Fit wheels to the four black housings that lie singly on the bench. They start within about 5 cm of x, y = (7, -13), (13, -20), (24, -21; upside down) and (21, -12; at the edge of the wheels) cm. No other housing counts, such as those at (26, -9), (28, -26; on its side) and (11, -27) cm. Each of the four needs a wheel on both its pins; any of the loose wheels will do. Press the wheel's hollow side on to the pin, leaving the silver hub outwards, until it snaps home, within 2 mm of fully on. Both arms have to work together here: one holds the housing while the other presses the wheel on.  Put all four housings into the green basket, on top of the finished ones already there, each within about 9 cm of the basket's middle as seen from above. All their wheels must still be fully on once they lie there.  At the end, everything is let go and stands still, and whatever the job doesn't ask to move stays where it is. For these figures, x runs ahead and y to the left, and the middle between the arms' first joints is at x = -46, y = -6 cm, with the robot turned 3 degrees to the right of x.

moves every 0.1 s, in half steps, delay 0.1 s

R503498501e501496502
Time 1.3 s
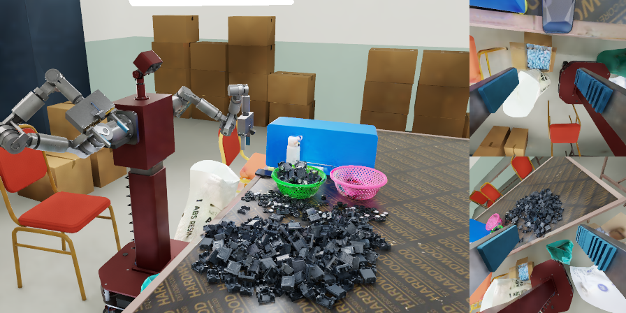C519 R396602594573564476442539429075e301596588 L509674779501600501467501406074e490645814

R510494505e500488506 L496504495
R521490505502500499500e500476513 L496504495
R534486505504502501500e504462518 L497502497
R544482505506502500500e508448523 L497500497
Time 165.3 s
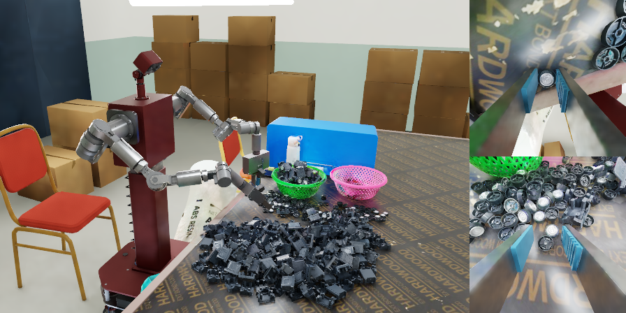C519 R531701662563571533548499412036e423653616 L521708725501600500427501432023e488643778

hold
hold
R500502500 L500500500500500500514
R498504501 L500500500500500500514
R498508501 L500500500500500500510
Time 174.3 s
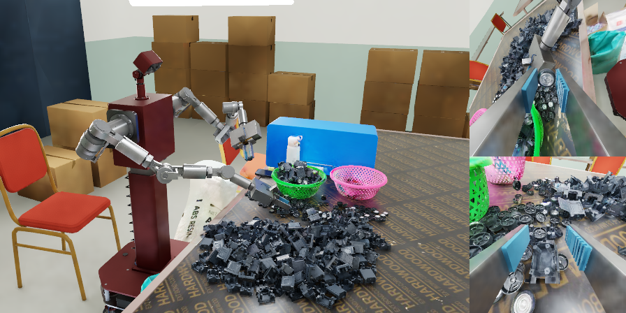C519 R553697656588547496500491400047e426651637 L512660697512559420418551525023e486655805

hold
R498500501
R497500503498500501500
R497504503494502500500
R495506504492502501500
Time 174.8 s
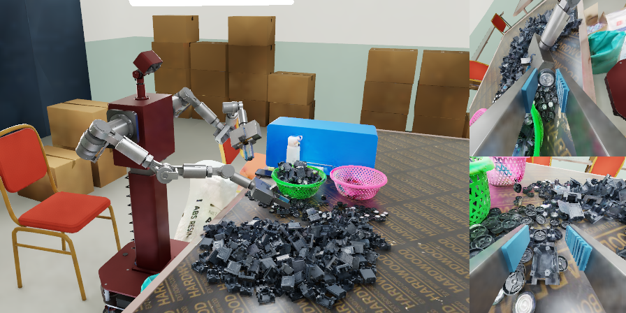C519 R554696656589546494499489401047e426651638 L512660697512559420418551525023e486655805

R495514504
R499522503497502499500
R501518502
R499510503
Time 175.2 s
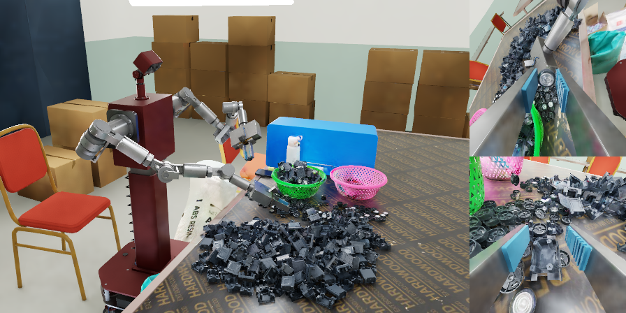C519 R553701657588546492498487401047e426650641 L512660697512559420418551525023e486655805

R500504500500498500460
R500502500500500500460e505492496
R501500502502500499470
R501500502498498501470
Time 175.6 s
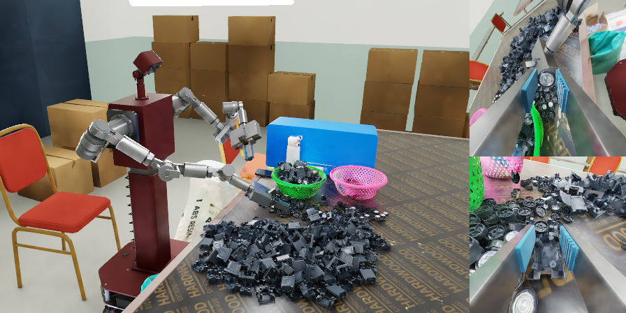C519 R553701657588546493499486401031e427649641 L512660697512559420418551525023e486655805

R500500500500500500470
hold
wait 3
R500492500
R500482500
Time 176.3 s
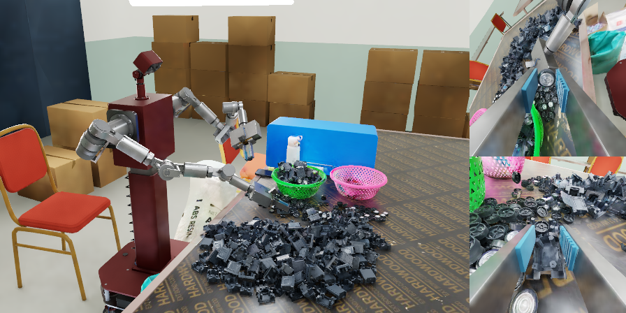C519 R553700657588546493499486401031e426650640 L512660697512559420418551525023e486655805

R494468500503500501490
R485460499504500501490
R453474498513500502490
R425488499522500501490
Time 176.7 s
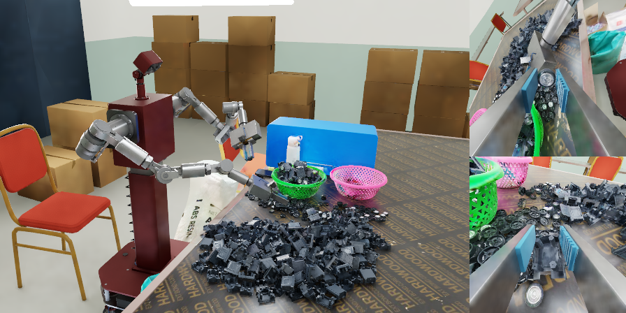C519 R549691659589546496499492400031e422657633 L512660697512559420418551525023e486655805

R404496500528500501490
R389508498531500504490
R388514496529500504490e424558430
R391514499529500504490
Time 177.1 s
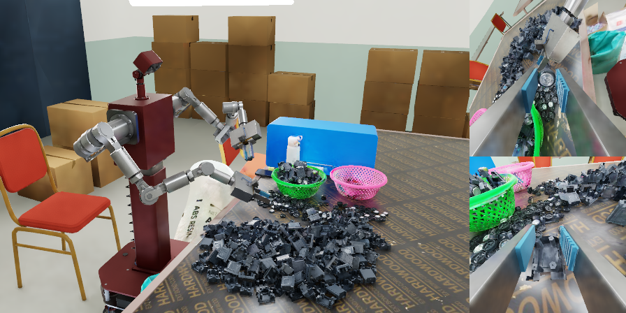C519 R529691658588547505499512401031e410670621 L512660697512559420418551525023e486655805

R418520497520498503490
R446530498514500503490
R474534499507500502490
R492538501
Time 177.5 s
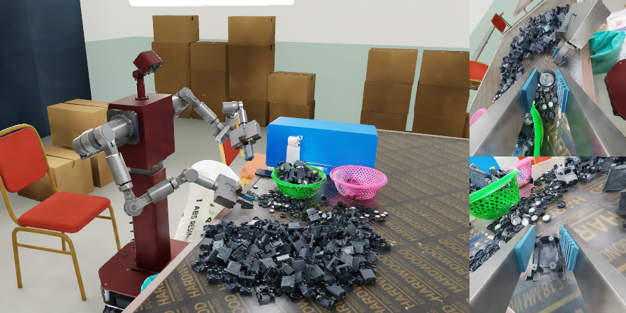C519 R514697659587548513499527404031e398677612 L512660697512559420418551525023e486655805

R499528498
R500518500
R500508500
hold
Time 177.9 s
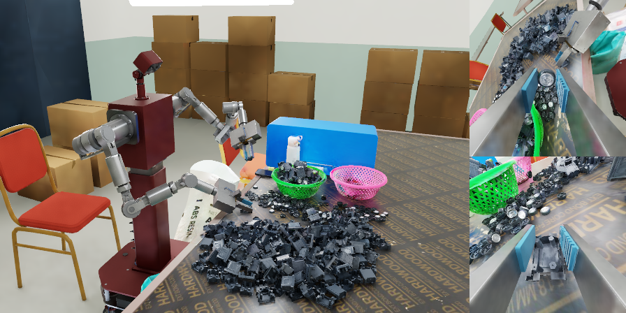C519 R514701658587548513499527404031e396679612 L512660697512559420418551525023e486655805

hold
hold
R500504500
R500506500
R500506500
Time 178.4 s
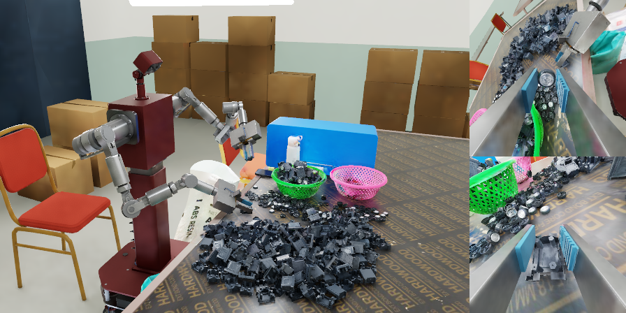C519 R514702658587548513500527404031e396679613 L512660697512559420418551525023e486655805

R500506500
R500504500500500500522
R500500500500500500522
R500500500500500500516
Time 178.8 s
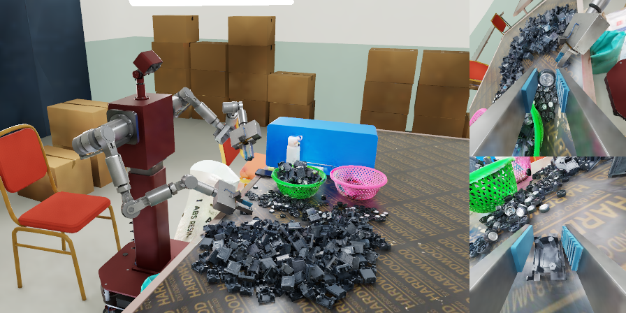C519 R514703658587548513500526404052e395679613 L512660697512559420418551525023e486655805

hold
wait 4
R500490500
R500482500
R500470500498500505500
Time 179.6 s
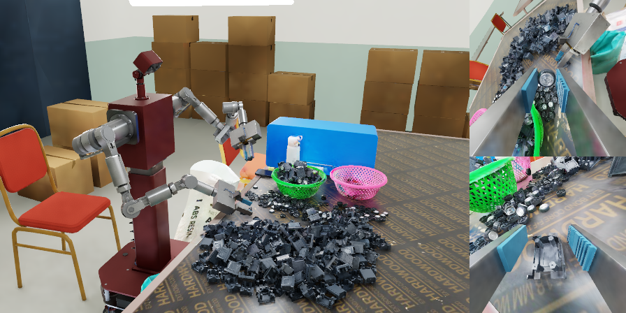C519 R513702658587548513499527404052e397678613 L512660697512559420418551525023e486655805

R498460501495500510500
R492478501486496533500
R486496503477492553500
R483504506474490564500
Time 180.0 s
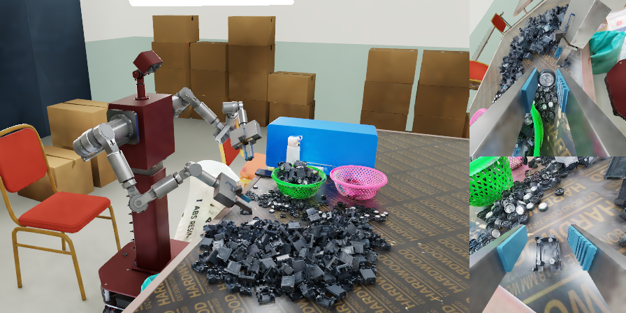C519 R511698657572569508497515401052e409668615 L512660697512559420418551525023e486655805

R482512509474488571500
R487506505480490552500
R491500510489492534500
R498500505495496515500
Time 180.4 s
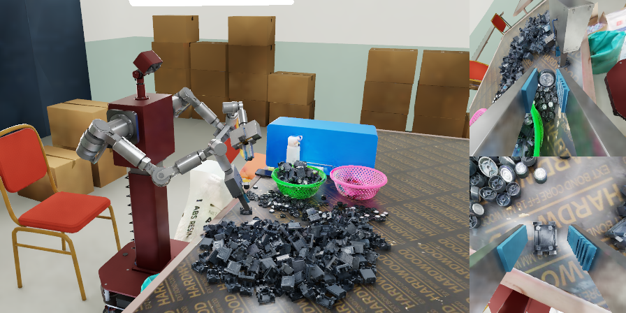C519 R509701658539592500501499400052e426650624 L512660697512559420418551525023e486655805

R501496502
R500498500
hold
hold
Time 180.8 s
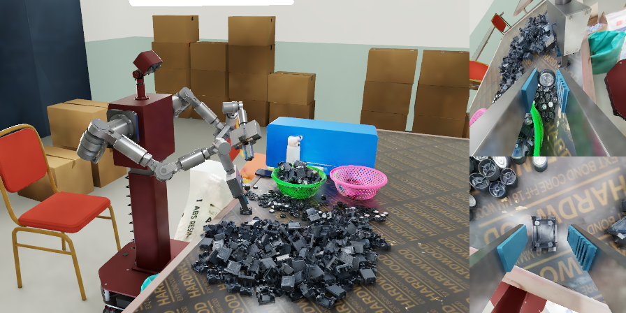C519 R508701658537593500502499400052e427647627 L512660697512559420418551525023e486655805

hold
R501500502
R501500504
R504506505
R505512507
R502522506
R501530502
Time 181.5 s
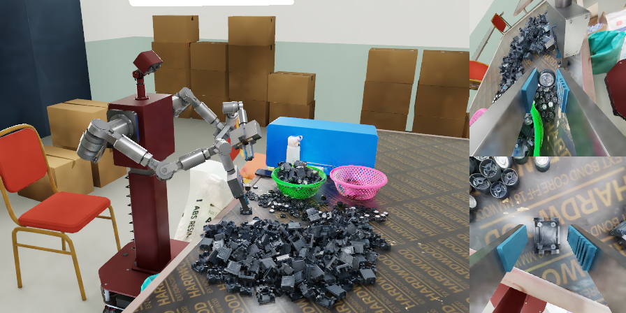C519 R509702659538593500502499400052e427647628 L512660697512559420418551525023e486655805

R500526500
R500518500e501496496
R500508500500500500460e502494495
R499500498498500501460
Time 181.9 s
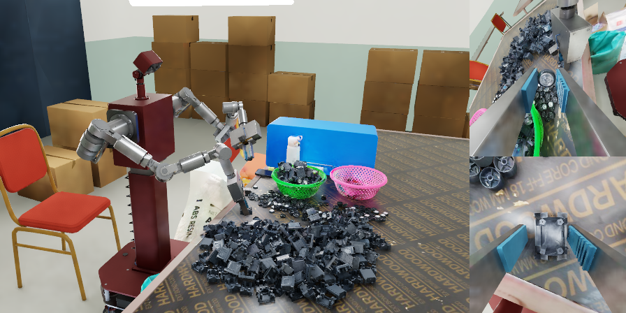C519 R509707661537593500502499400040e427649628 L512660697512559420418551525023e486655805

R500500500500500500461
R502500499500500500461
R500500500500500500461
hold
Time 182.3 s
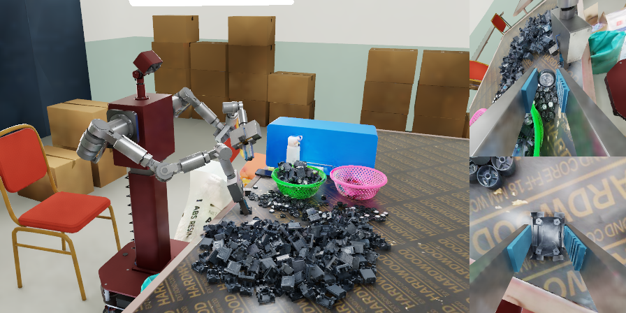C519 R509707660537593500502499400040e427648628 L512660697512559420418551525023e486655805

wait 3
R500490500
R500480500
R503462501506514500490
R504448505514526497490
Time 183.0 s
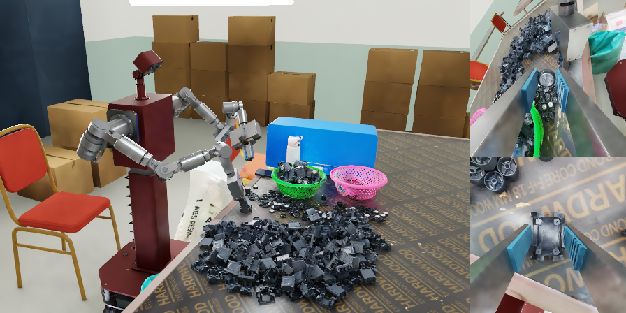C519 R509703660537593500497501400040e427647628 L512660697512559420418551525023e486655805

R507444512530552494490
R509448518542576493490
R509452520549584493490
R507454521553586494490e495516508
